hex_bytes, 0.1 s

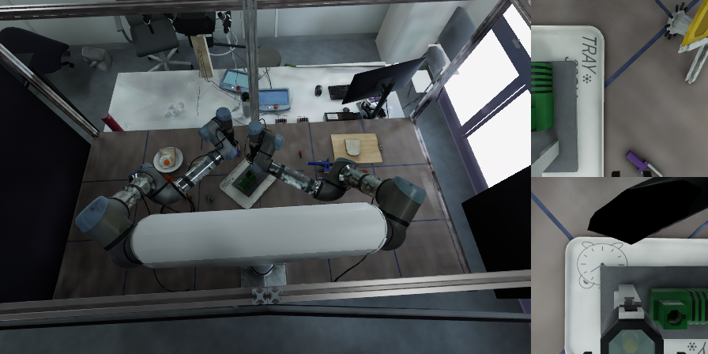R -58 1420 794, -2 100 1, -62 0 -78, 72. L -220 1416 873, -1 100 0, -78 0 62, 21. Camera 1651, 0 91 42, 100 0 0

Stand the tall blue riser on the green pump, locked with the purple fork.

8008008008008008002D0800800800800800800C44
